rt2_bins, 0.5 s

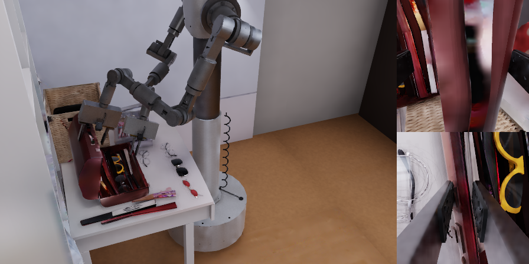R 417 119 61, 39 35 -85, 92 -6 40, 17. L 604 242 261, 42 3 -91, 90 8 43, 94. Base. Camera 543 1782 1303, -22 -80 -56, -96 27 0

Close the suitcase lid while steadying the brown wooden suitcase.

0 128 128 128 128 128 128 237 107 126 129 128 128 128 1 128 128 128
